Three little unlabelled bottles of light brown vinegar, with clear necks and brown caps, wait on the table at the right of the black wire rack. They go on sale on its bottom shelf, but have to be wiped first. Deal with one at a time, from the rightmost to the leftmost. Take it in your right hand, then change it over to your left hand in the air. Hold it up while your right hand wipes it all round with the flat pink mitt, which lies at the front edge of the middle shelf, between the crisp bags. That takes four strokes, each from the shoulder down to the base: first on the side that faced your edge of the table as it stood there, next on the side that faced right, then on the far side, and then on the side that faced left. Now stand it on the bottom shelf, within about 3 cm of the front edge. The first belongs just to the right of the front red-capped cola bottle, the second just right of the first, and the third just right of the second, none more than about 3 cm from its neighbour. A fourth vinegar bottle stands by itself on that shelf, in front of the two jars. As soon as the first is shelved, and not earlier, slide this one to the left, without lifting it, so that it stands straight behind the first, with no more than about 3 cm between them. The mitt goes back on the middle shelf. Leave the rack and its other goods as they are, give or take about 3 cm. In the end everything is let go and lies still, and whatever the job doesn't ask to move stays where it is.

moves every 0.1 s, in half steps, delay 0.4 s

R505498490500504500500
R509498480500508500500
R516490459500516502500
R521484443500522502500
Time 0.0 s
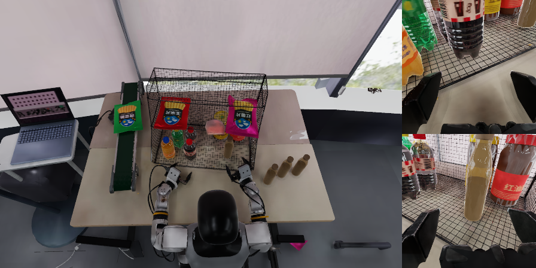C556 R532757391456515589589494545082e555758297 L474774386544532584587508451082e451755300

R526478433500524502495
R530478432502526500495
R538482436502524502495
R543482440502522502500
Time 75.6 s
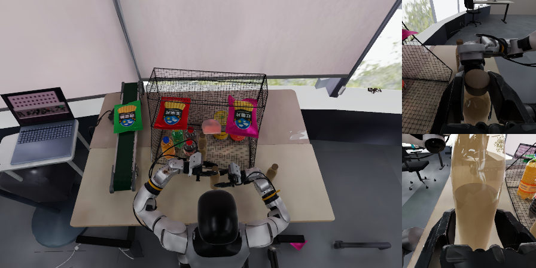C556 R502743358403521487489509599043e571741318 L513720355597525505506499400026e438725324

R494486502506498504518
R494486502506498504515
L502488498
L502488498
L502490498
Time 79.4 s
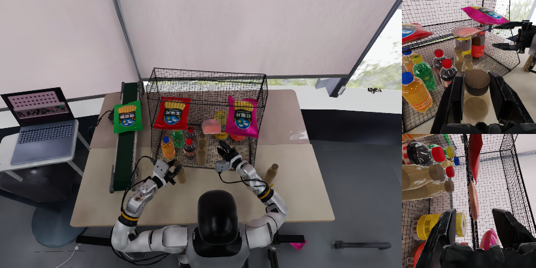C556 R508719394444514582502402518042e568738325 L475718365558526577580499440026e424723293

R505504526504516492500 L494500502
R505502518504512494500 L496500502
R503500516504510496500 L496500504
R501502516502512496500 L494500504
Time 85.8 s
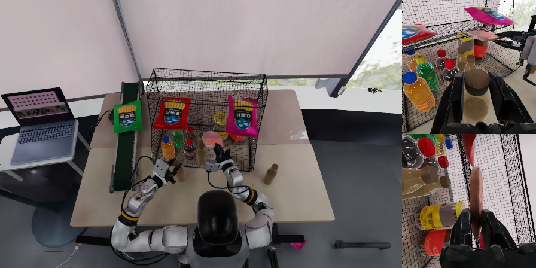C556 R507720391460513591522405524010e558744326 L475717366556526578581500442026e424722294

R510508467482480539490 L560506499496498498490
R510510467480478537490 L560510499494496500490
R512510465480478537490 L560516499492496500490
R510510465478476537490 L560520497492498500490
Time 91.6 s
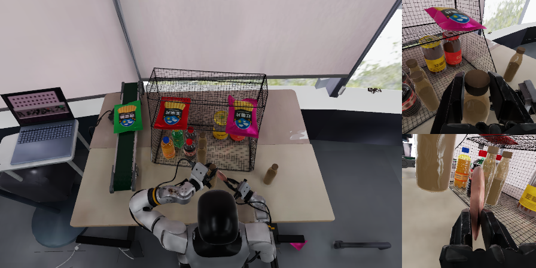C556 R517754367414503552550481584010e559756291 L511718360566528570573499432026e434721321

R481450483504468498490 L501492474502548498490
R481452485504468500490 L497498478500546500490
R483452483504466500490 L495500478500544500490
R481452479504466500490 L495500476500546500490
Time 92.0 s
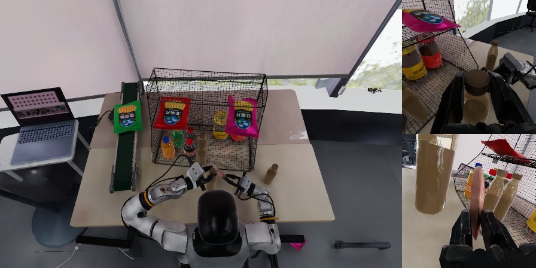C556 R514743366406503535533475591010e564754298 L511717354583526548550499414026e430720315

R483454475502468500490 L497498474500546500490
R484466459500474500490 L499500482500536500490
R483476445500478500490 L501500484500528498490
R488490435498486500490 L501502490498516498490
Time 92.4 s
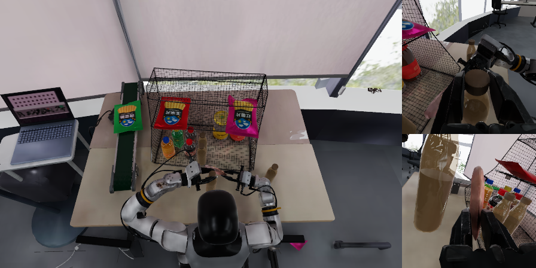C556 R511733364402503518516469594010e566751306 L510717349594526524525499403026e430721315

R492496435498492500490 L500498494498508500490
R495506456496496502490 L502498496
R492512469496492502490 L502496502
R491538475486488501490 L502498508
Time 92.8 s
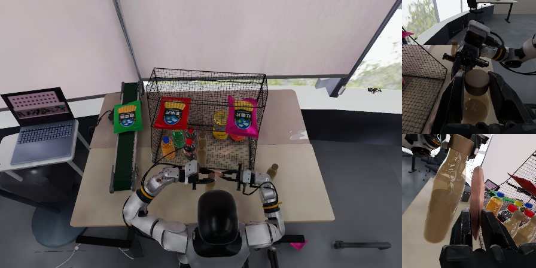C556 R508728357400503506505467594010e568750307 L509717346596526507508500400026e431721317

R491560473476488501490 L502496508
R493584474470488500490 L500494508
R491596473470488498490 L502488508504496496490
R491600473478488497490 L502486508506496494490
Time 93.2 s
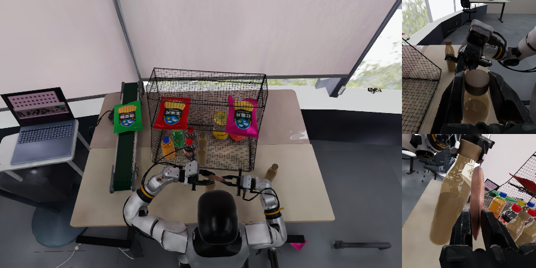C556 R509729354401501510509470595010e568751302 L510718344596527503504498400026e431721317

R491598473486488495490 L502486508506496494490
R491596473492488498490 L502488508504496494490
R491596473494488498490 L502488506504498496490
R494578494494488498490e491502518 L502490498
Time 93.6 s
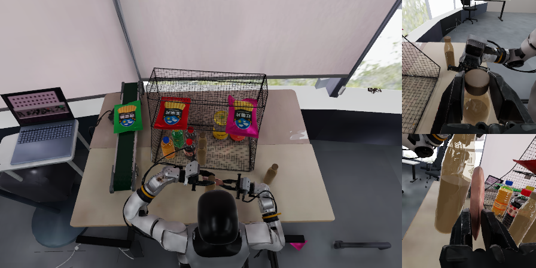C556 R509742354401500510510484598010e565753298 L509719344596528503504497400026e431721317

R497560514494490496490e498496540 L500490492
R514530529492496498490 L502488494504492496490
R534506536488504503490 L504492494500490498490
R555488523486508503490 L508494504498484498490
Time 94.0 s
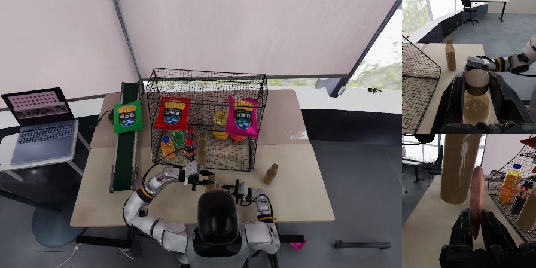C556 R509756353400501508508487599010e562755299 L510718344596527504505498400026e431721317

R570478510482512505490 L507498516498478498490
R572472496482514505490e556470471 L507498524498474498490
R571466490484516507490e556464465 L507500526498474498490
R561460477481518509490 L508498533498470500490
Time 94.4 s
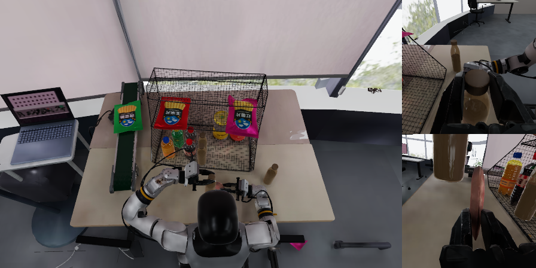C556 R516758360401503510510491599010e566752302 L510717346595526515515500401026e430721316

R552454467479520511490 L510498539498466500490
R533448456479522511490 L512500541498464500490
R513444447481524511490 L510504543498462500490
R481444447481522511490 L510504541498464500490
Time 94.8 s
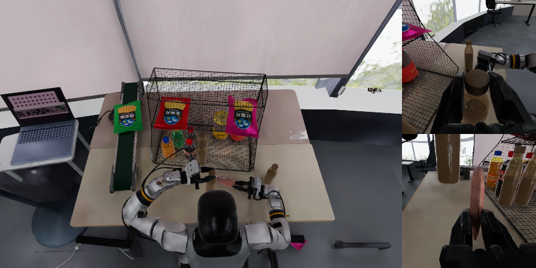C556 R529754358402503521521502598010e574746295 L511717354591526533534501406026e431721317

R463444452483522511490 L508502539498464500490
R444448471483520511490 L508504539498464500490
R435452486483520511490 L508504537498466500490
R430460506483518511490 L508502535500468500490
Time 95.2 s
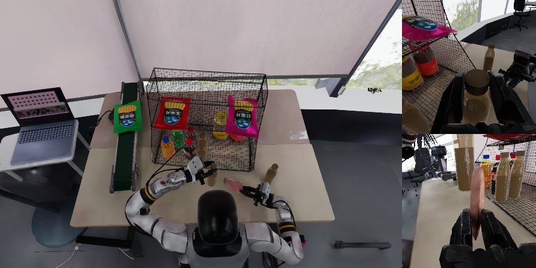C556 R532747351406503534534513593010e578741284 L512717362582525551553501415026e433722320

R429470514481516511490 L506500530500472500490
R432478526479514511490 L504498528500474500490
R440486527479512509490 L503500526500478502490e531510524
R457498518482508507490 L505500516500484502490e525510519
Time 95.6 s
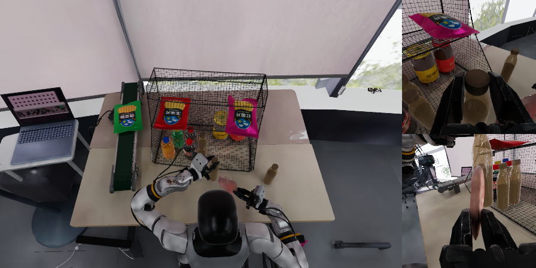C556 R522738349411501546545520587010e578738278 L513717369569526567570500428026e438723325

R463506512484504505490 L503498512502488502490
R469506512486504505490 L499494514504488502490
R471502512488502503491 L506496508502492500490
R475506509486502503490e498504530 L506494508504492500490
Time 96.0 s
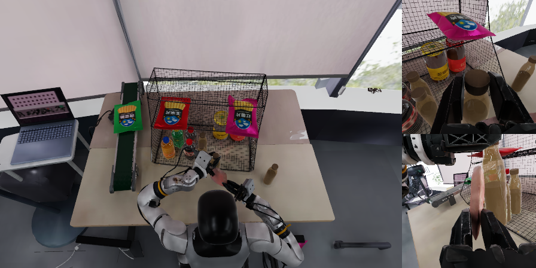C556 R513732356416499554552527581010e577743286 L514718374559527576579499439026e442724329

R478508505488500503490 L504494506504494500490
R482510499490500501491 L504494504
R486508501492500502490 L504492502504498502490
R486508503492500502490 L506492502504496502490
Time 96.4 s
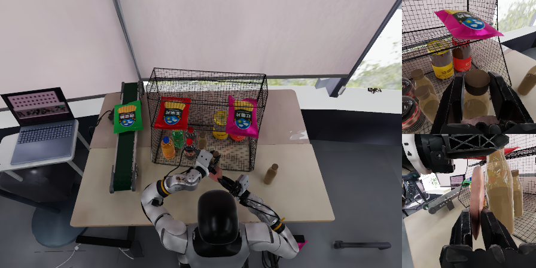C556 R509731359418499558555531578010e575745292 L513718377553527580583499445026e444725331

R484506503492500504490 L508492502
R486508503490500501491 L508496502502498500490
R490512501492498502491 L506494500e512506505
R492514498492498500491 L506492498
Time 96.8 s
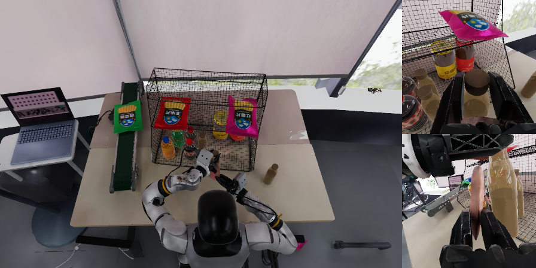C556 R507730361419499559556532576010e575746296 L513718378550527582585500448026e445725331

R494514496494498500491 L504492496
R494512494494498500490 L500494500
R494510494 L502494498
R494510494 L502494498
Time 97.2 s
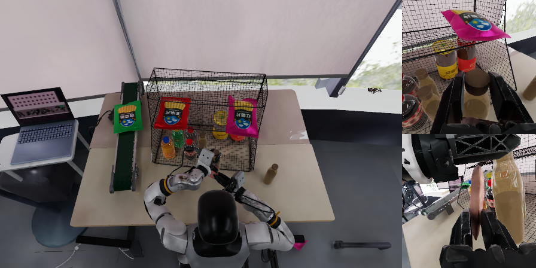C556 R506730362420499560556534575010e574747298 L514718379550527582586499449026e447725332

R494510494 L502494496
R494510494 L502494496
R494510494 L502494496
R494510494 L504494496
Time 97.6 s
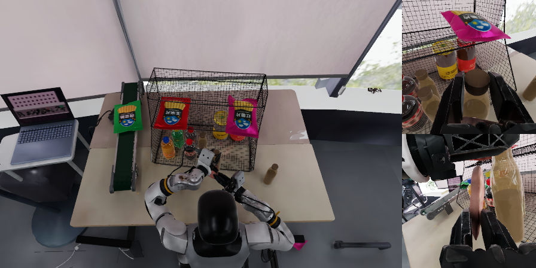C556 R506730362420500560557535575010e574747299 L514718379549527583586499449026e447725332

R494508494e506494498 L504494496
R494508494e506494498 L504496496
R496506496 L504496496
R498504498 L504494496
R500506498 L504494496
R500506498 L504494496
R498506498 L504494496
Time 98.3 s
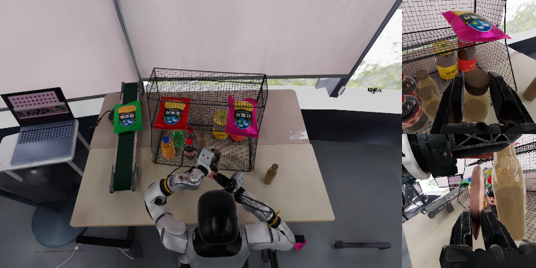C556 R505731362420501560556535575010e574746299 L513718379549527583586499449026e447725332

R498506498 L504494496
R498506498 L504494496
R500506498 L504494496
R500506498 L504494496
R500506498 L504494496
R498506498 L504494496
R498506498 L502494498
R498506498 L502496498
R500506498 L502496498
R500504498 L502496498
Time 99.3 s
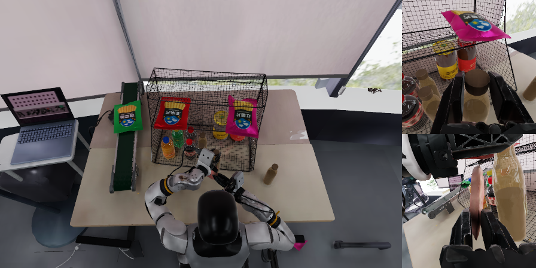C556 R505731362420501560556535575010e574746299 L514718379549527583586500449026e447725332

hold
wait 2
R504502504
R509504511
R522504527
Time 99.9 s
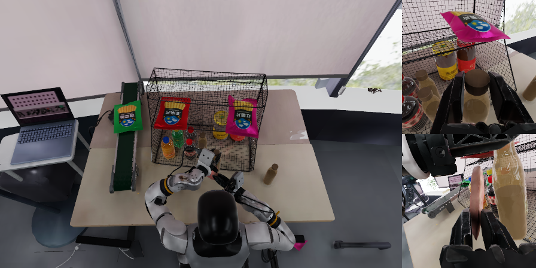C556 R505731362420501559556536575010e574746299 L514718379549527583586500449026e447725332

R532502540
R534504542
R530504538
R524516529506506496491
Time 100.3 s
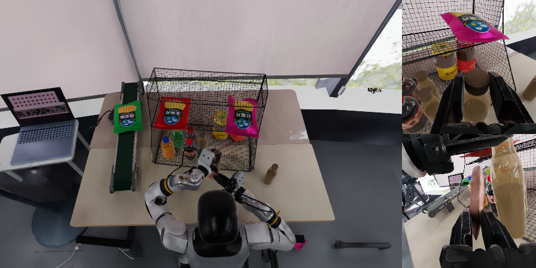C556 R506732363419502559555536575010e575746299 L514717378550527583586500449026e447725332

R523528525511510491491
R523554525521512483491
R521580525525512477491
R519598523519512477491
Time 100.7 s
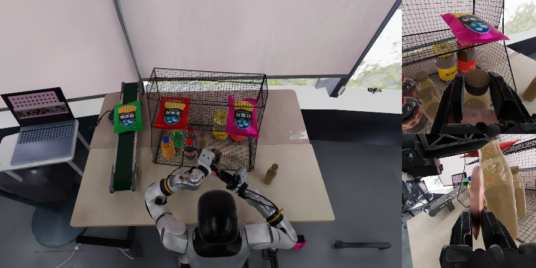C556 R508732366415500553550537579010e575745300 L514717379549526583586500449026e447725332

R517604519509512480491 Le506510500
R513598513505508488491 Le508510500
R508590506504504492491
R498578494504504492491 L494502502
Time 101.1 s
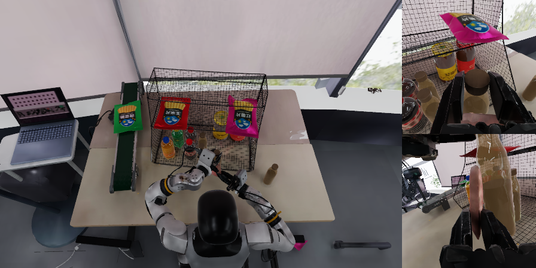C556 R510741368417498555553522581010e573748297 L514717378550526583586500448026e448726332

R491566481504502492491 L496504498
R476536457502498496491 L496504492500502500490
R463512438 L499504484500504500490
R466476434500484502491 L497502476500520500490
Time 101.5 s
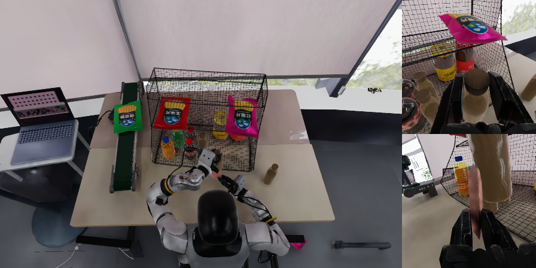C556 R512757370419501559558519579010e569751293 L514717378550526583585500448026e448726332

R473450440500474506491 L498502468498534500490
R487442451494466506491 L494502466498542500490
R494442460489466509491 L498498466500546498490
R500440468490466507491 L498498466500548498490
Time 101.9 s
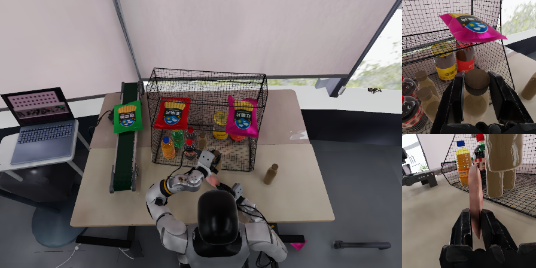C556 R508761361418502558557518580010e568751289 L514717376553526581583500445026e446727331

R502438472489468509491 L494496470500546498490
R503438474488468507491 L492498471500546498490
R503438474488468507491 L490498473500544498490e487502483
R503438474488466505491 L490498473500544498490
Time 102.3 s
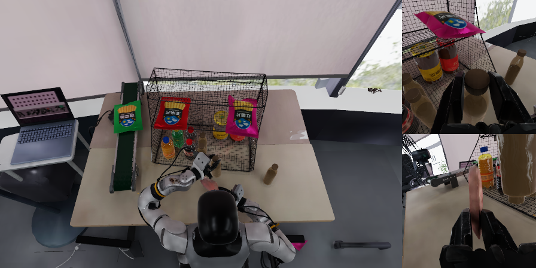C556 R506752354409503540540522589010e574746290 L514718368573527563565500424026e440726326

R505440476488466505491 L488496473500544498490
R507440482488466505491 L488500471498544498490
R507442488488468505491 L488498471498544498490
R507456514490476503491 L491502477498536498490
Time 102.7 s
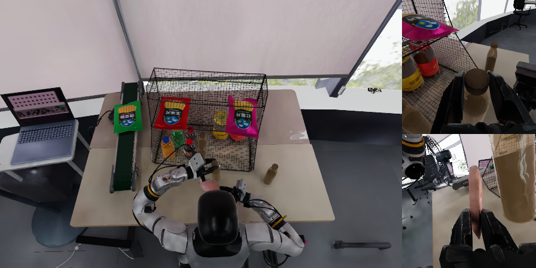C556 R506743349402502521521529593010e580740295 L513717361588526540541500409026e436725322

R508472541490484501491 L493502486498524498490
R507488552494494502491 L496502494498512498490
R505504550494498500491 L498500498498506500490
R506516534498502500491
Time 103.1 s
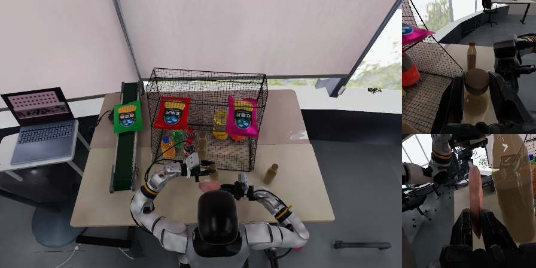C556 R506733347400501501502534594010e582735302 L510717355595526516516500401026e435725322

R507524526504506496491 L500500492496504498490
R507550520518508495491 L503502488494506498490
R507574522530510494491 L503498488496506496490
R507590522528510494491 L503496486496508496490
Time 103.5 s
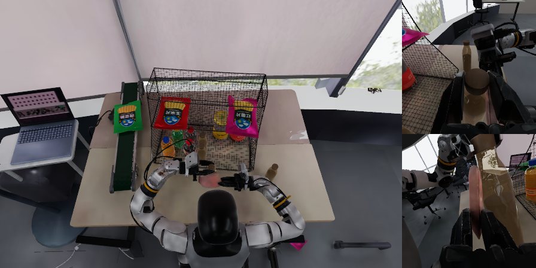C556 R506731352400498494493536593010e580735309 L509717356595527514514501401026e435724322

R507596522523510491491 L503496486496508496490
R507596520512508493491 L503496486496508496490
R507594516506508492491 L503496486496508496490
R505592512504508492491 L501496488496508496490
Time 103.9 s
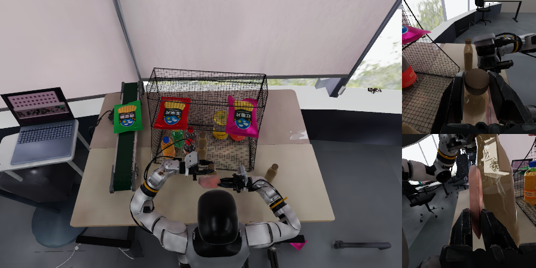C556 R506739353400497494493523597010e577740309 L509718357595527515515501401026e435724322

R504588508504508492491 L499498490496508496490
R487560485502506494491 L481498509496506498490
R470532462500506496491 L466500528496504498490
R479482475504512496491 L443504543496492500490
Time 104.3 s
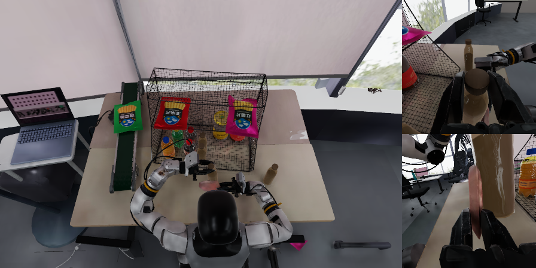C556 R506754354400498495495518598010e572746307 L509717356595526514515501401026e435724322

R492442498512518499491 L431504548498480500490
R503434520522522497491e515490479 L424502540500468500490
R504440532532524496491e505498486 L424496532502462498490
R502452538539524492491 L431492520502456498490
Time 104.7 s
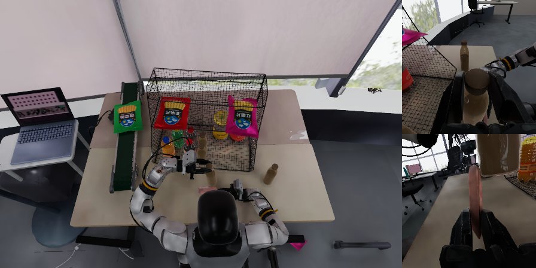C556 R504761350400501501501518598010e570749303 L505717359596525510511499401026e434723321

R502462536541522488491 L444486507504456498490
R502464536541522488491 L450486499504456498490
R500464536543522486491 L454488497502454498490
R500464536543520484491 L456486495504454498490
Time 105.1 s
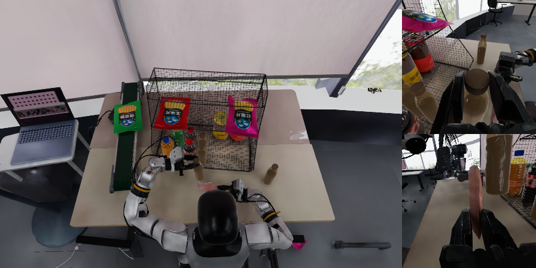C556 R504751355401502515515502599010e573748300 L492719365591527531533498405026e430722314

R500464534543520484491 L456486493504454498490
R502464534543520482491 L456486495504454500490e495516456
R502464534541520482491 L456486495504452500490e498516464
R502462536541520480491 L464488496504462500490
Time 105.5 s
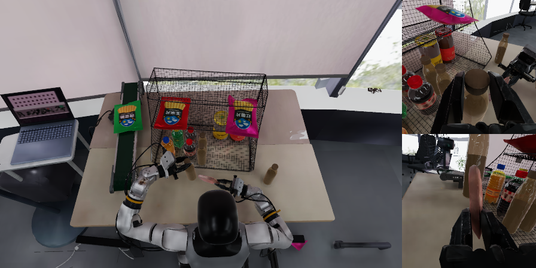C556 R505746361404505528526479594010e573747301 L483719366579527554557498418026e426723304

R504464536539522478491 L472494496502472500490
R506464536537522476491 L482496501502484500490
R506464536537522476491 L488500503500492500490
R506462538538522474491 L492504504
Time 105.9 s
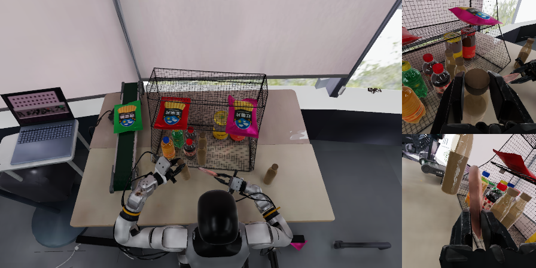C556 R505740367408507540533455583010e573747303 L477718366563526573576499435026e425725297

R504464538538522474491 L492506504
R504464538536522472491 L492504504
R504466538534522472491 L492504504
R504466540532522470491 L492504504
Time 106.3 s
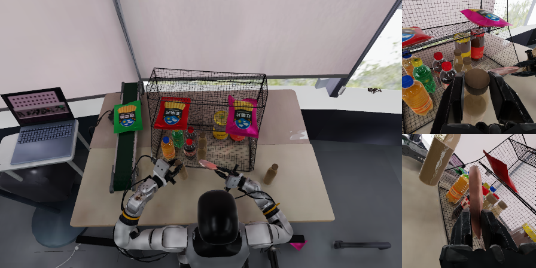C556 R506734372415509552533434567010e573745307 L475716365559525577579500439026e425725295

R504466540532522470491 L492506504
R504466542532522470491 L492506504
R504466542532522468491 L492506504
R503468544530520468491 L492504504
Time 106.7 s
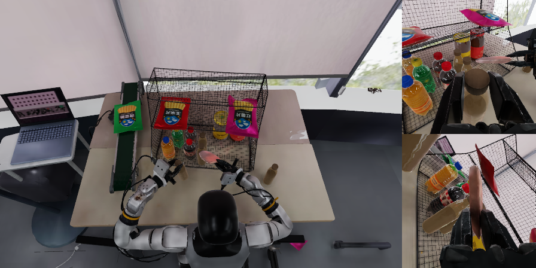C556 R506728378423512563527417549010e573743313 L475716365559525577579500439026e425725295

R504472540526520469491 L492506504
R506480532519516477491 L494504504
R508482531515516481491 L494502504
R509482527513514483491 L494502504
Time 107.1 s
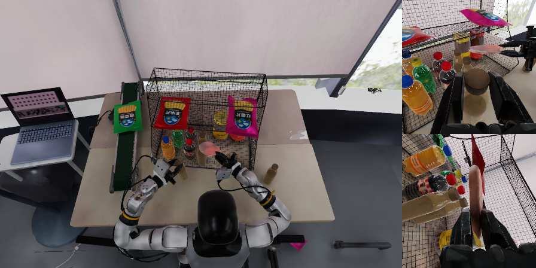C556 R505722384432513572515406531010e572739320 L475717365559525577579500439026e425725295

R507480526513512485491 L494502504
R507482522513510487491 L494502504
R507480522513510489491 L494502504
R507480520513510489491 L494502504
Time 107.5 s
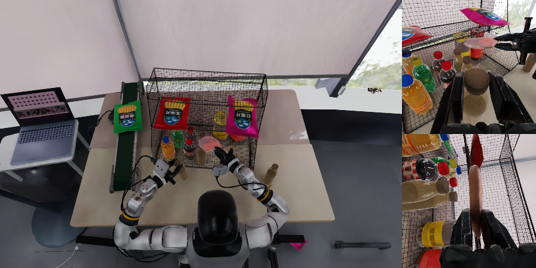C556 R504720389439514578504402521010e570736324 L475717365559525577579500439026e425725295

R507478520513512489491 L494502504
R507480518511510491491 L494502504
R507484514506508494491 L494502504
R508486508506504498491 L496502504
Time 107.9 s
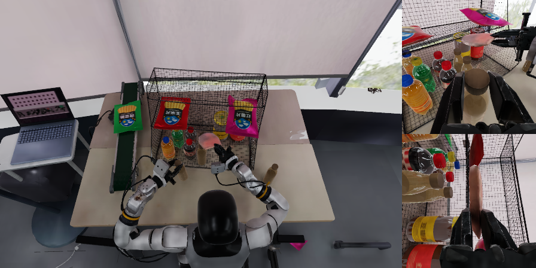C556 R504718391443515581497401516010e569734327 L475717365559525577579500439026e425725295

R508484506506504500491 L496502502
R506484506506504500491
R508484508506504500491
R506484506506504500491
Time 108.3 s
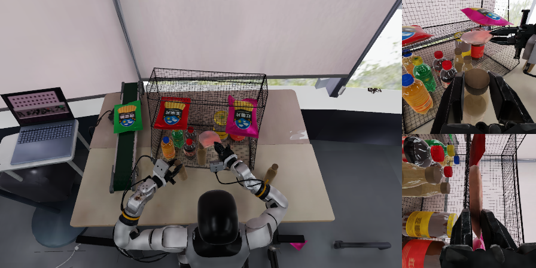C556 R504718392445516582494401515010e569733328 L475717366558526577580500440026e425725295

R506484506506504500491
R506484506506504500491
R506484506506504500491
R506484506506504500491
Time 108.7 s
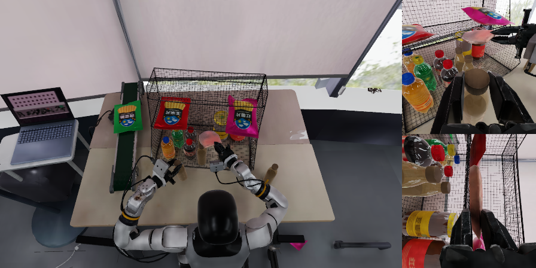C556 R504718392445516582493401515010e569733329 L474717366558526577580499440026e425725295

R504486504
R504486504
R504486504
R502488504
R502488504
R502488504
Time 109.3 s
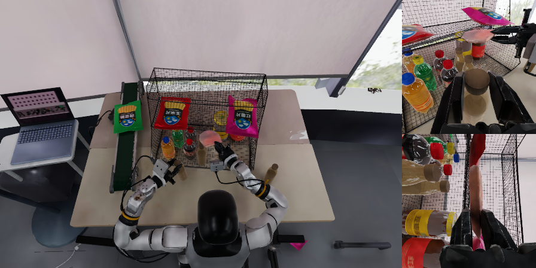C556 R504718393446516583493401515010e569733329 L474717366558526577580499440026e425725295

R504488504
R504488504
R504490504
R504490502
R502490502
R502488502
R502490502
R502490502
R502490502
R502490502
R502492502
R502492502
R504492502
R504492502
R503492512502504502491
R503492520502508502491
R504494542502518502491
R503496558502524500491
R504502570502528498491
R510506573502530498491
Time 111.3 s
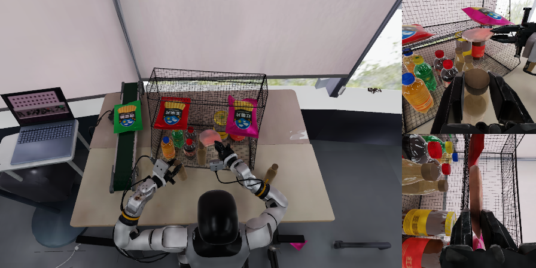C556 R504717394447515583494401514010e567733330 L474717366558526577580499440026e425725295

R509516555502522498491
R512522539502516498491
R509516521502508498491
R503508510
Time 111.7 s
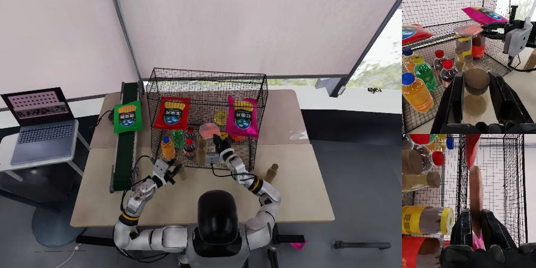C556 R504717405459515590496401515010e561732334 L474717366558526577580499440026e425725295

R504500504
R502496502
R500496502
R502496502
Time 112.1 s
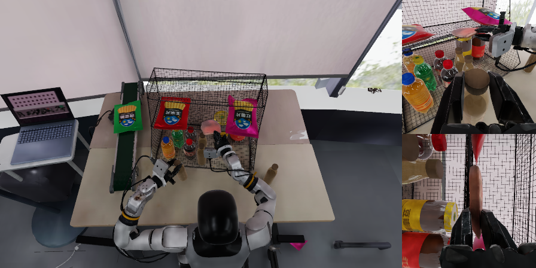C556 R505721410465516592496401515010e558733336 L474717366558526577580499440026e425725295

R502496502504500500529
R500494500504500500529
R502494500502500500521
R502494500
